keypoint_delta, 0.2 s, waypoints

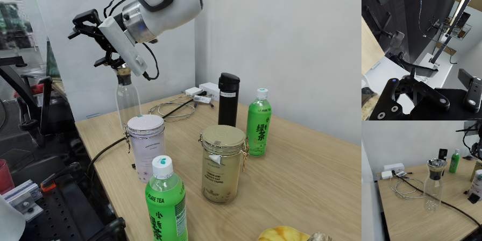R -272 65 582, -92 33 21, -39 -85 -35, 88. Camera 394, -2 44 90, 100 5 0

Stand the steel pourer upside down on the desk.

R530518528482434551504462491
